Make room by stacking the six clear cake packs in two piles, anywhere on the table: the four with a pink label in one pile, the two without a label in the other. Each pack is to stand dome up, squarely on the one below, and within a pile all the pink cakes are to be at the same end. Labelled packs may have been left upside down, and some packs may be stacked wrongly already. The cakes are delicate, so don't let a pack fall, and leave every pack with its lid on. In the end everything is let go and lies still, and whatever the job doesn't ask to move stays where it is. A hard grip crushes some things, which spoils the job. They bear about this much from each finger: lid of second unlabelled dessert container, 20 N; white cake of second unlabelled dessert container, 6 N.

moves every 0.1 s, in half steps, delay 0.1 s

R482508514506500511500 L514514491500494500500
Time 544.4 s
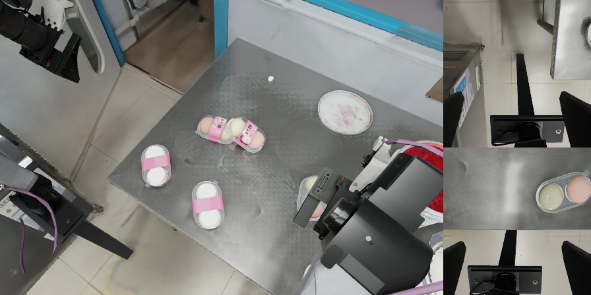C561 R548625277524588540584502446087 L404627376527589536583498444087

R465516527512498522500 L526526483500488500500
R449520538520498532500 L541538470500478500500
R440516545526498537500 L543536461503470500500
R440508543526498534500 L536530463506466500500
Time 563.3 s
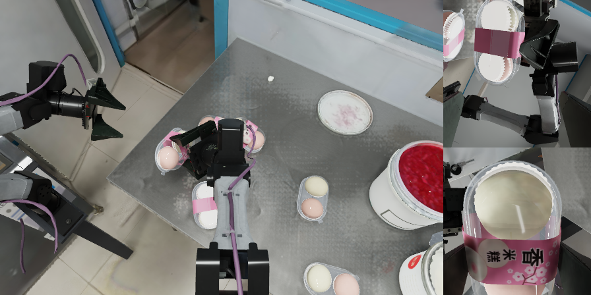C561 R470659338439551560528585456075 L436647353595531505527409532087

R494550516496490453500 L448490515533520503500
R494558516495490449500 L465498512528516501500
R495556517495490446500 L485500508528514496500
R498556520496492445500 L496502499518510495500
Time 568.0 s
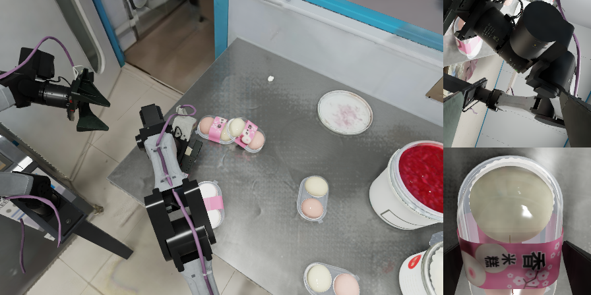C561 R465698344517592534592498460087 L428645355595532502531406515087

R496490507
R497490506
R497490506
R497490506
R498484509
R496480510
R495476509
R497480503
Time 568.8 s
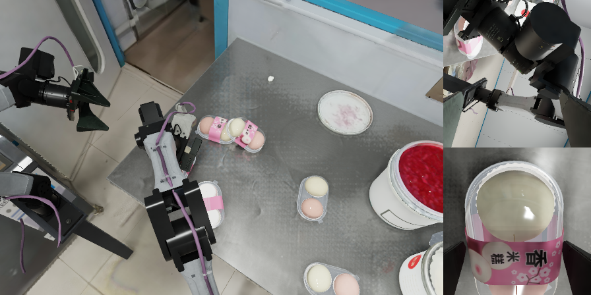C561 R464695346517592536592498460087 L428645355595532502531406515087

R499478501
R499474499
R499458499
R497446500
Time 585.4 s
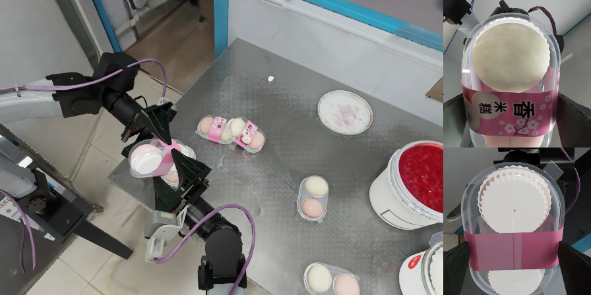C561 R471626309425476562554423535079 L471626315577527441553422533074

R500498503500500500507
L501496501
L501496501
L503496500
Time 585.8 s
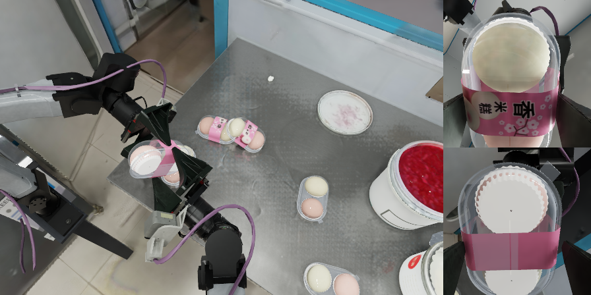C561 R471626309425476562554423534087 L471626315576527441553422533074

R503498497 L499496504
R507498493 L496496510
R511498485 L491496519
R514498478 L487496526
R518500468 L487498532509500502500
R516508461 L492498536519500503500
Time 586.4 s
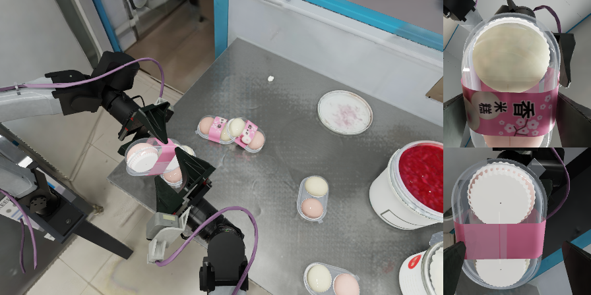C561 R474624308426474563554422532087 L469627317575528440556424534074

R530528473485494502500 L502506540534502504500
R542542487476492503500 L511520542547502508500
R548558506468490503500 L518534540553502507500
R546568518465486503500 L522540539554502509500
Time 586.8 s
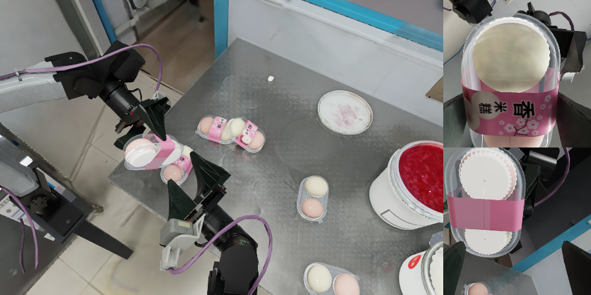C561 R482625307429475566556423531087 L467628320571540442563427526074

R536564517465484503500 L519538533546502509500
R535556521466482504500 L518536527542500511500
R537542525470484503500 L518534522540500512500
R544542532469484504500 L518534519540500515500
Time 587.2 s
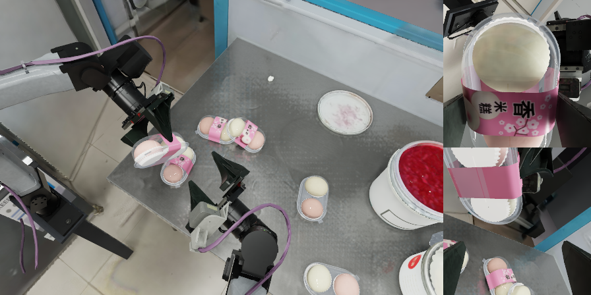C561 R491635312428485568557431544087 L469633324567554450567427510074

R525528517477486501500 L515526519530500511500
R525530520477486501500 L514528521529498513500
R531530525477486501500 L515530519532498515500
R546540539475490501500 L518530519536500517500
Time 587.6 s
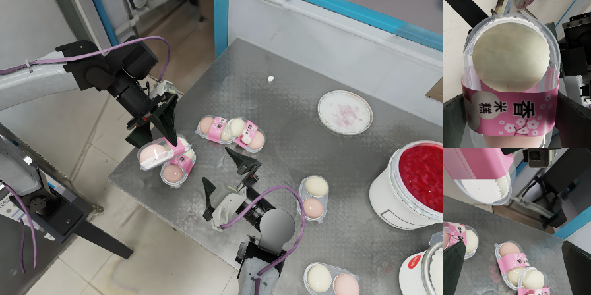C561 R498641317427493568557439555087 L471637325563565457572430500074

R528530523482490499500 L515524519529500513500
R527524524487490496500 L515526522529498513500
R533524532487488496500 L514528521532498515500
R545534546484490497500 L517530520536498517500
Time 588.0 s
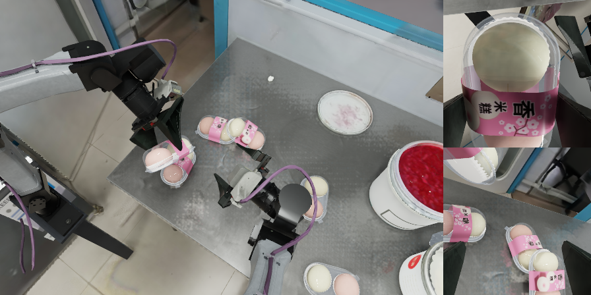C561 R505648323426501567558451565087 L472641326558574465576436491074

R530522530493490496500 L512524519529498513500
R528516531497488494500 L513526525529496513500
R532520537491488495500 L513528525532496515500
R541530550488490495500 L517530523536498517500
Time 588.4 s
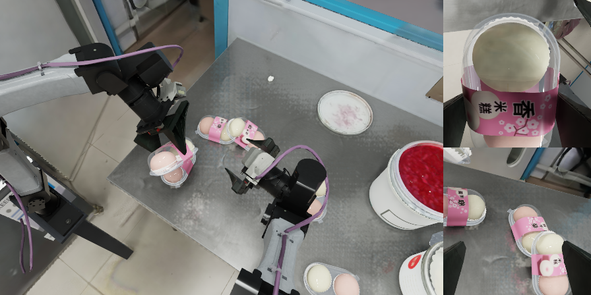C561 R511654330425509566559462572087 L474645326553581473580442483074

R530514535502490491500 L514524521529498513500
R530512541505490491500 L513524525530496514500
R533516547497490497500 L511524526535496515500
R540528560491490498500 L515528525538498518500
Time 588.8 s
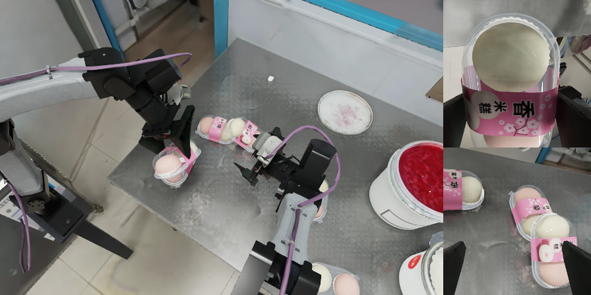C561 R517660337424517563557471577087 L476648327547587482583450475074

R529520542500492497500 L511522524530498514500
R529516548503492494500 L513524528532496513500
R528518552493494499500 L513524531536496514500
R535528569490494499500 L514526529539496516500
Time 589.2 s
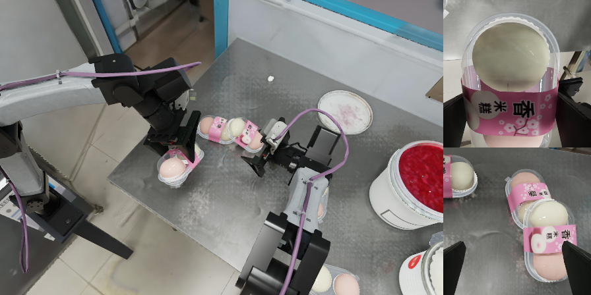C561 R522665345422523559555479581087 L477652327541591492586459469074

R524526548493494499500 L511520526532496513500
R515528552493494499500 L510522531535496515500
R511522556492494500500 L511520532536496514500
R511522559490496502500 L514522529538498515500
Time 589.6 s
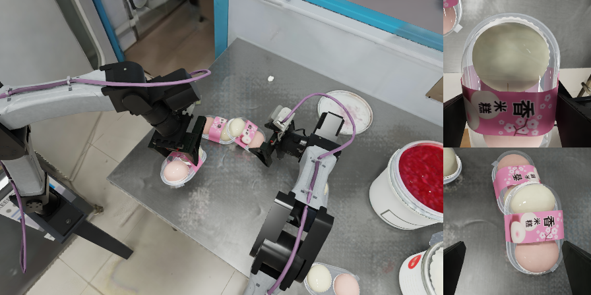C561 R527671354422529556554487583087 L479656328535594502588468464074

R501524544492494503500 L510518528532496513500
R490520537493494505500 L510518531535496512500
R490512534493494505500 L510516533536496514500
R487508532495494506500 L510516531536496514500
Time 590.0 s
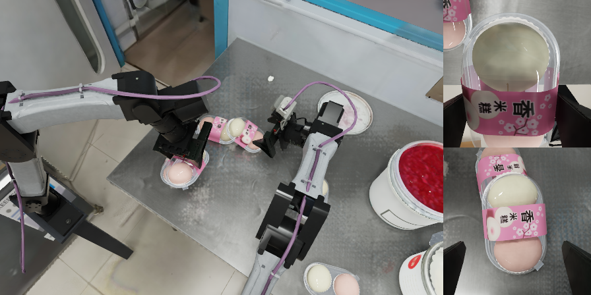C561 R530675361422533553554492584087 L481659329529595512589478460074

R487510526495496506500 L510516531533496511500
R485510519497496506500 L507510531530496508500
R483506509496496507500 L507508531530496508500
R483502504498496509500 L509508529530496508500
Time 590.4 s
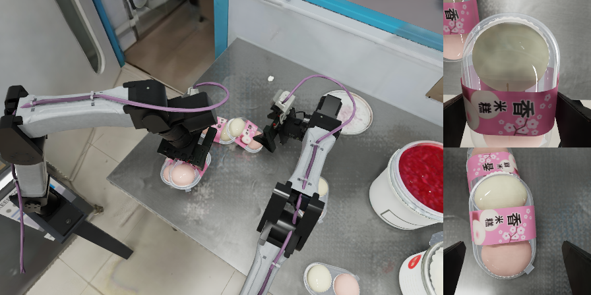C561 R531676365422535552553493584087 L482662330524595521590487457074

R483500501498496509500 L509510529530496511500
R483500501498496509500 L509512529532496513500
R483500501498496509500 L507508528527496509500
R483504501498496509500 L506502527523496505500
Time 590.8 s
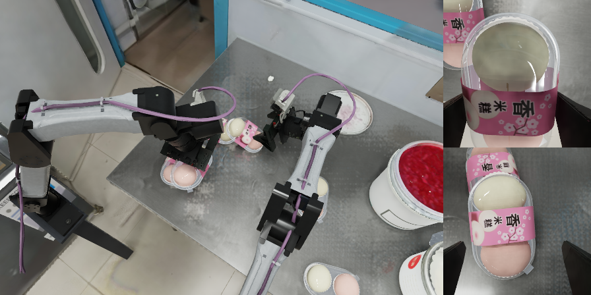C561 R531676365422536552553494584087 L483665331519594528590495456074

R484504499498496509500 L501494525520496502500
R489498498500498508500 L503492524518496501500
R493492499503498506500 L502494521516496501500
R496492496 L502494521516496501500
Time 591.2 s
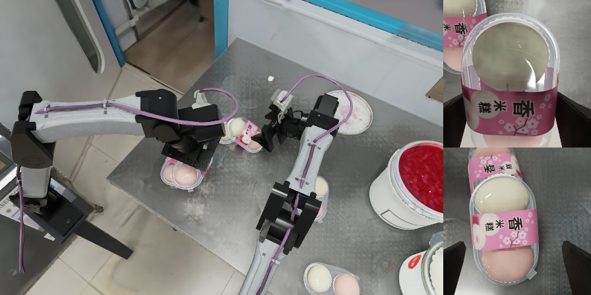C561 R529678366421535550552495585087 L483665331518593531590497456074

R496488496 L502494518513496501500
R499490499 L501498514510496501500
R501492499 L500500508507498501500
R501492499 L499502504
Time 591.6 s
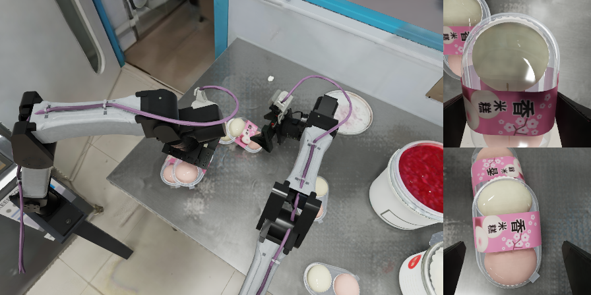C561 R528677365420533550552497585087 L483665334518591536590500457074

R501492499
R501494499
R501492499
R503490500
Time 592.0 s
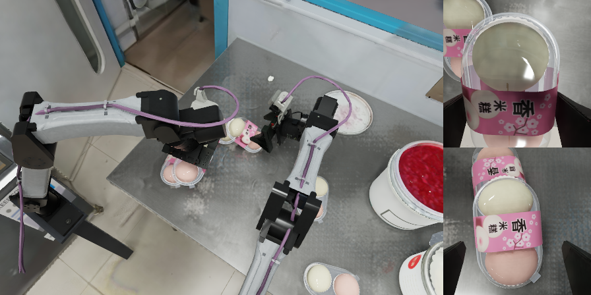C561 R528678365420533550552497585087 L483665334518591538590501457074

R501488501
R501488501
R501488501 L488512511
R501490501 L476522521
R501494501 L451532536
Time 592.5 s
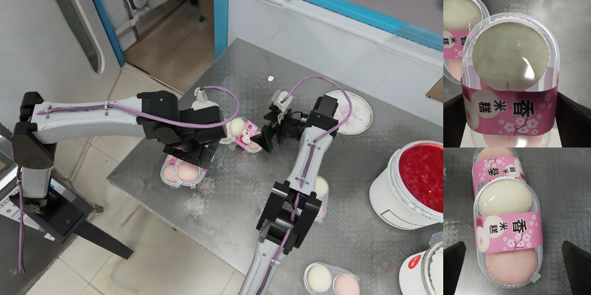C561 R528677365420533550552497585087 L484667334518591538590500457074

L433520550
L441498547
L448496539
L456506530498504496500
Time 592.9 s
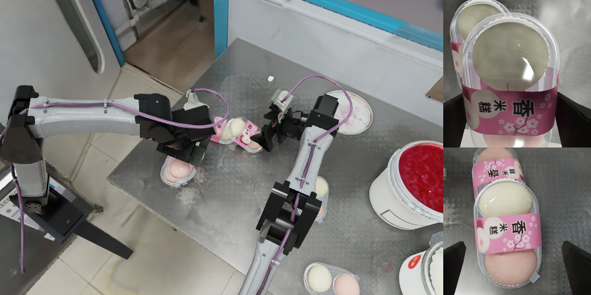C561 R528676365420533550552496585087 L476674341516591539591502459074

L456514525496504499500
L461514522
L472510516497504497500
L478506510497504497500
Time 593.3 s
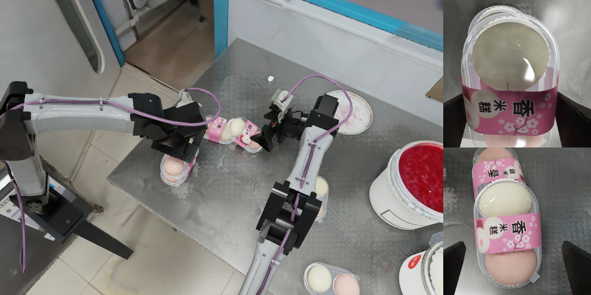C561 R528676365420533550552496585087 L471679345515591538591502459074

L481500507497504497500
L485498505498504496500
L487498505497502494500
L489498503497502494500
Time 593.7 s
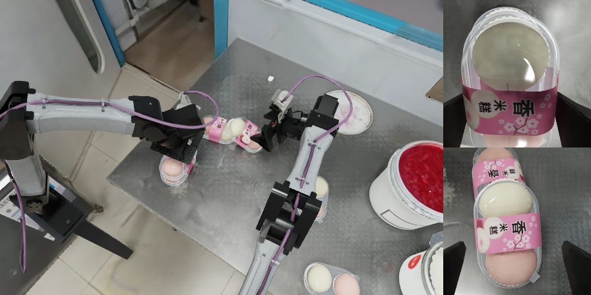C561 R528676365420533550552496585087 L470683346515591538591503458074

L489494503
L489494503
L487498502
L487498502
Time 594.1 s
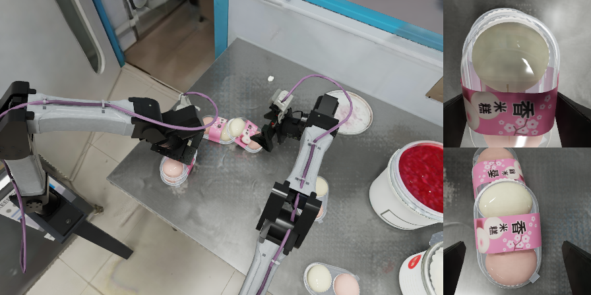C561 R528676365420533550552496585087 L470684346516591538590502457074

L487498502
L487496502
L487496502
L490498502
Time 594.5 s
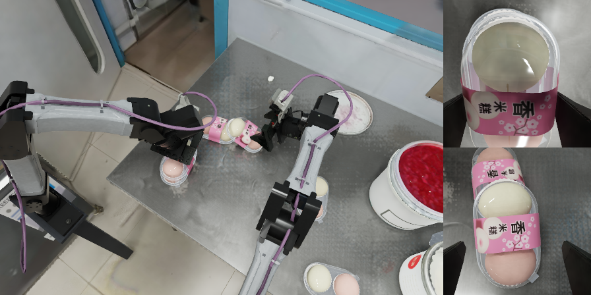C561 R528676365420533550552496585087 L470684346517591538590500457074

L492498500
L496498499
hold
hold
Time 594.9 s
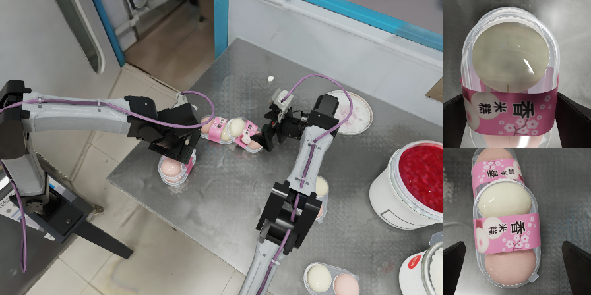C561 R528676365420533550552496585087 L469683346517591537590500457074

hold
L500498500500500500514
L500498500500500500514
L500498500500500500510
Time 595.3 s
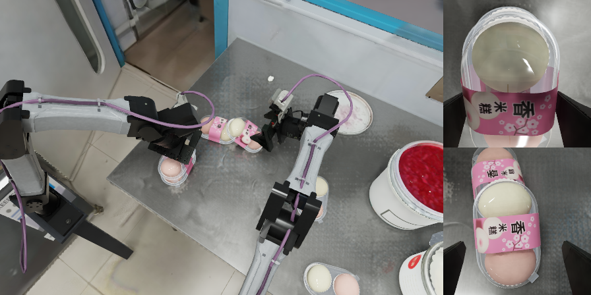C561 R528676365420533550552496585087 L469683346518591536590500457082

hold
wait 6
R481508507497498500500 L504494501
R461514516496496502500 L506488503
R451536518493494502500 L510478504
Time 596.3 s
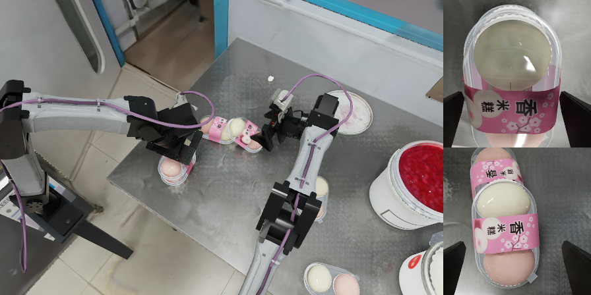C561 R528676366420533551552494585087 L468683346516592536590501457087

R448558512489492503500 L516470506
R468572503487494505500 L519458506503500494500
R486584498487496505500 L519452506503500494500
R496578496489498503500 L513434506504500493500
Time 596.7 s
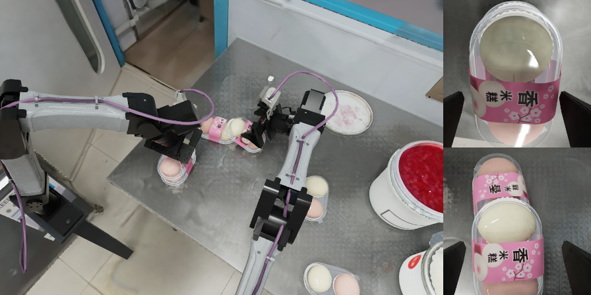C561 R521679369418533547548495587087 L467680346515592535590502457087

R497568497492498503500 L509420508504502493500
R500554497 L485420516505502491500
R500552497 L467426524505504488500
R499546499 L452440526504504493500
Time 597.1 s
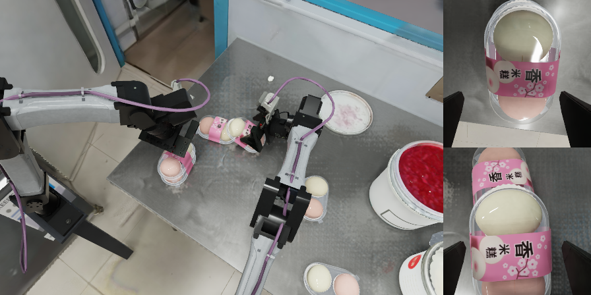C561 R521685369418534546548498588087 L465670347516592536590501456087

R497540497 L436460520501506499500
R497540494 L426478516500508503500
R497540492494498503500 L421484515499510504500
R497540492494498503500 L444488511497510503500
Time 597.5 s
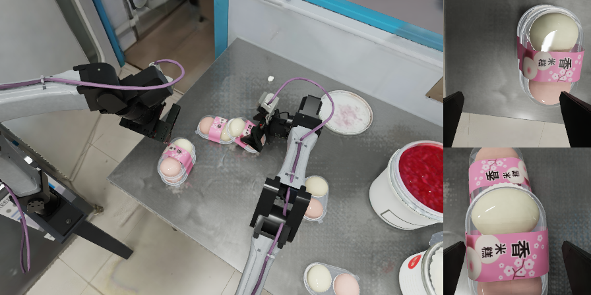C561 R521685369418534546548496588087 L454661351520590538590499456087

R497540492494498503500 L447488511497510503500
R497538492492498503500 L438492512497510503500
R495528493494498503500 L424488515497510503500
R499512499 L447488511499510501500
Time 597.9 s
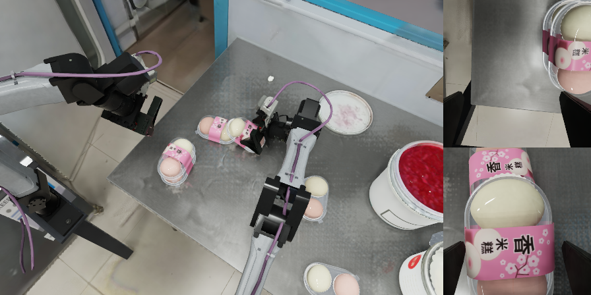C561 R521690368417534545547499588087 L443657355521590538589498454087

R500490503 L448488510499510501500
R500484503 L441494511496512504500
R500486503 L427490515496510504500
R500486503 L450492511499510501500
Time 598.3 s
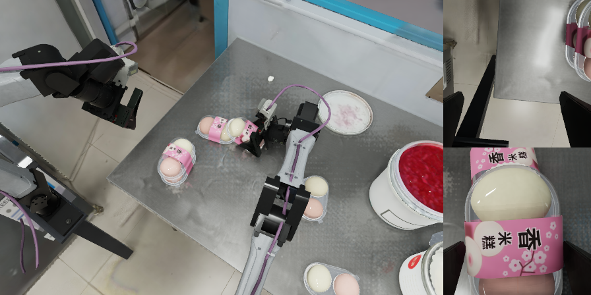C561 R521692368417535544547500588087 L432653358522590538588498453087

R500486503 L454492509499512501500
R500486503 L455496508497512503500
R500486503 L451496509496512504500
R500488503 L461496508496512502500
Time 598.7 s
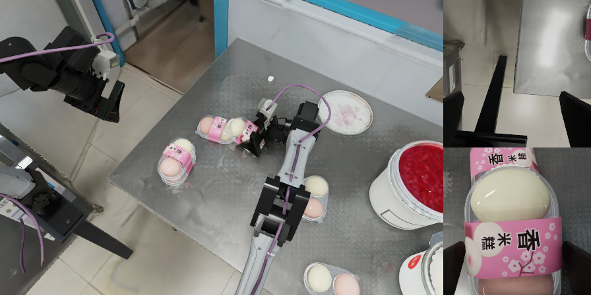C561 R521691368417534544547500588087 L424649360523589539588498452087

R500492500 L473500506496512502500
R499496499 L482502502496510502500
L486502501496508502500
L487502502496508499500
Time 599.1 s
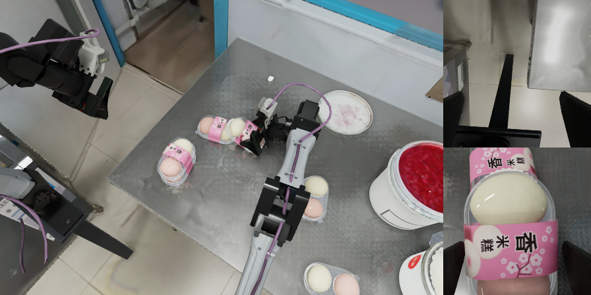C561 R521690369417534544547499588087 L416647362523589538586500449087

L490500505496506499500
L492500503497506500500
L493500502497506500500
L493496505
